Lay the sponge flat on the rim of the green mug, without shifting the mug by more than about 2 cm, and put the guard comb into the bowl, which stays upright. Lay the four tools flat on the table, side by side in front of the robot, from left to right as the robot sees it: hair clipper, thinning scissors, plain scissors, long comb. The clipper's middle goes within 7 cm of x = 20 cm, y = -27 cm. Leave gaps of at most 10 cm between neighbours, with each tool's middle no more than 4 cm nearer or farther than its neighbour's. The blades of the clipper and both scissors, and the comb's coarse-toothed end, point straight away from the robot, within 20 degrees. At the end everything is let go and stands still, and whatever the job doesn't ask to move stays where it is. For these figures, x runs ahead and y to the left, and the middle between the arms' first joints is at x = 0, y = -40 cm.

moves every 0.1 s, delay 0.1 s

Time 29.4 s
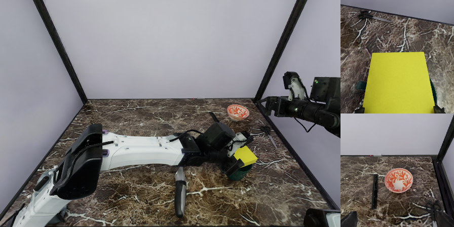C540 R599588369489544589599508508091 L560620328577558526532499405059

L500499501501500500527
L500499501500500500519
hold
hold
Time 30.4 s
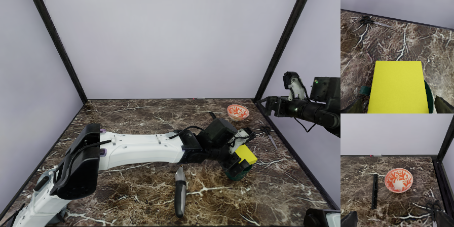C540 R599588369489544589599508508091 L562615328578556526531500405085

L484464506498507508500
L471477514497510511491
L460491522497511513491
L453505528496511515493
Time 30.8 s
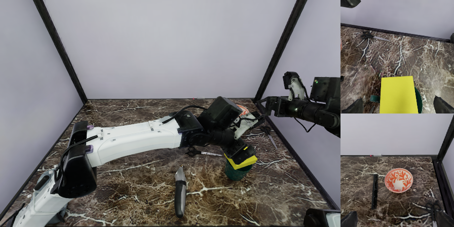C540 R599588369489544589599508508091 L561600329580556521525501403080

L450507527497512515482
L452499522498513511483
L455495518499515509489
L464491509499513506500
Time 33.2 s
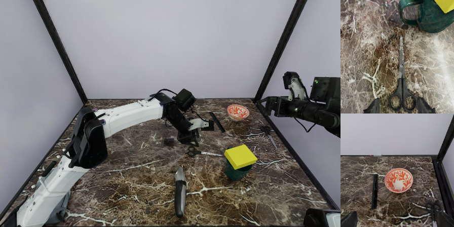C540 R599588369489544589599508508091 L529628353559581494482506402043

L492500497496501502500
L492500497496500502500
L492500497496500502500
L492501497496500502500
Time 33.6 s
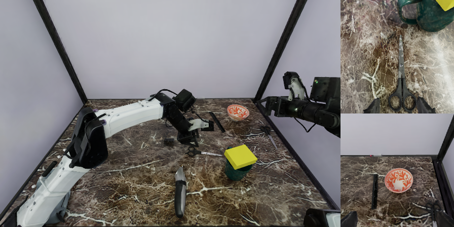C540 R599588369489544589599508508091 L529628353558581493481506402043

L493501498496500501500
L495500498
L498499498
L499499498
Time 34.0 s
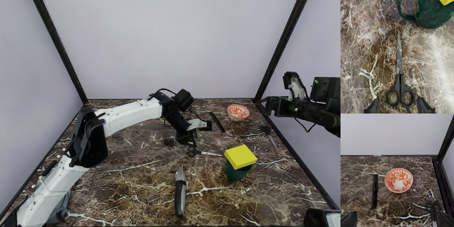C540 R599588369489544589599508508091 L527628353557581491482502402043

L500499498
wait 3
L507507499
L513514498500499501500
L517524498
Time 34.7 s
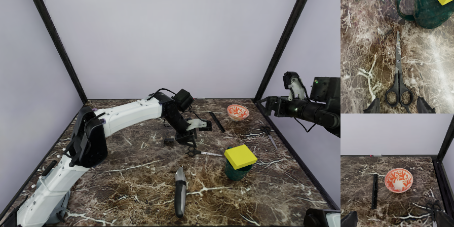C540 R599588369489544589599508508091 L527629352557581490481501402043

L519531499
L515527498
L514522500
L512515504502497499500
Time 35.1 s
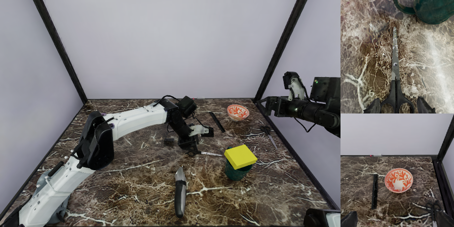C540 R599588369489544589599508508091 L530637351555583488480498402043

L511510506503497498500
L509515505502497500500
L507519503501497501500
L505520502501497502500
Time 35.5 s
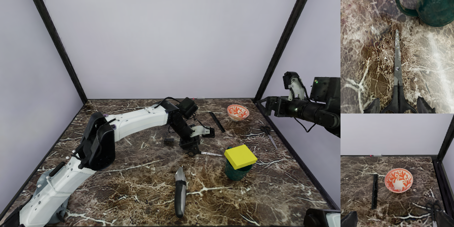C540 R599588369489544589599508508091 L531638352557582489481500402043

L505518502501497502500
L505517502501498502500
L504516502501498502500
L504517502500497503500
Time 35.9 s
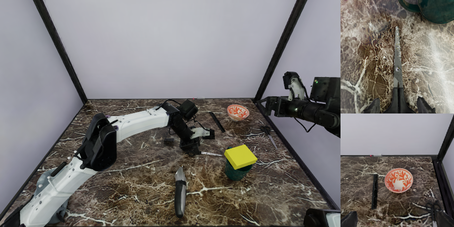C540 R599588369489544589599508508091 L532641351556582488481499402043

L504513503501497502500
L505509503501498502500
L504509502501498502500
L504508502501498502500
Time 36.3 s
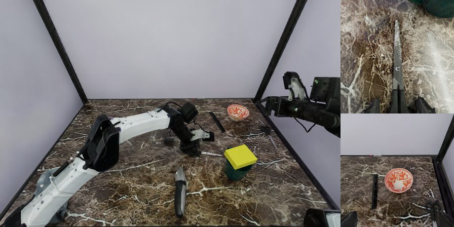C540 R599588369489544589599508508091 L532644352555582488481498402043

L501509500501498503500
L501508500501498503500
L501507500501498503500
L501507500501498503500
L501508500501498503500
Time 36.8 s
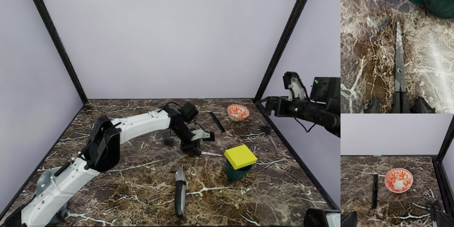C540 R599588369489544589599508508091 L532644352555582488481498402043

L501507500501498502500
L500507500500498502500
L499507500
L499507500
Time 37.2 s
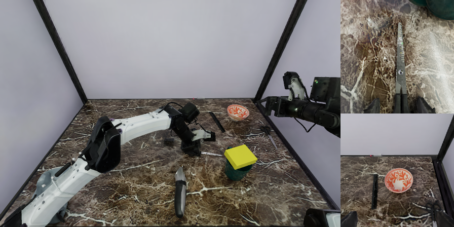C540 R599588369489544589599508508091 L533644352555583489482499402043

L499507500
L498506500
L498506500
L498504500499500501490
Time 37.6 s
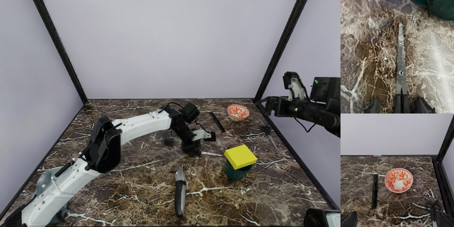C540 R599588369489544589599508508091 L533644352555583490483499402043

L498501500499500501490
L498501499499500501460
L497501497498500502465
L496501497498500502480
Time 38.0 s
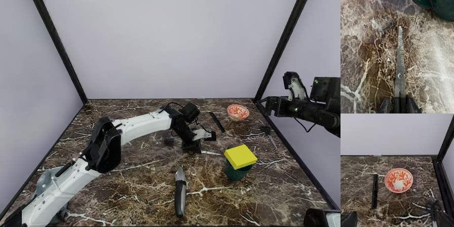C540 R599588369489544589599508508091 L534644353556583491483501401019

L496502497498500502481
L496501496498500502481
L496501497498500502481
L496495497499500501490
L496488497
L497479498501501498490
L497470498502500496490
L496457497502496495490
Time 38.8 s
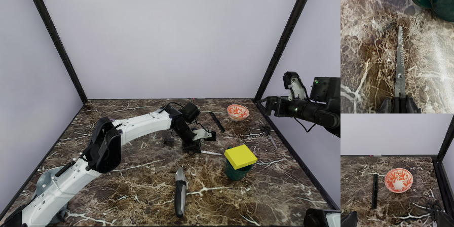C540 R599588369489544589599508508091 L534644353556583491483501401019

L496444497503492494490
L496439497503487494490
L498433499505483492490
L498431499506481490490
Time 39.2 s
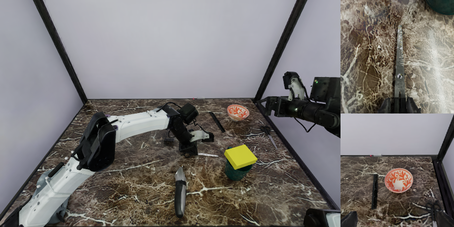C540 R599588369489544589599508508091 L528643349550586491491495401019

L498430500508479489490
L497432500508478488490
L495437500509476488490
L491443498508474488490
